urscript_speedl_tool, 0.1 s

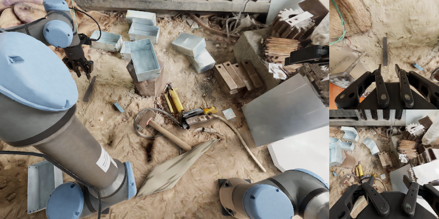R 378 325 281, 0 87 49, 100 1 -1, 87. L -409 634 461, -9 96 -27, 98 4 -17, 44. Camera 754, 0 92 40, 100 0 0

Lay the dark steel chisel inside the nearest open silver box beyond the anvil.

speedl(in_tool([0.000, 0.000, 0.000, 0.00, 0.00, 0.00]), a=5) # right
rq_move(0) # right
speedl(in_tool([0.020, -0.011, 0.053, 0.03, -0.11, 0.02]), a=5) # left
rq_move(126) # left
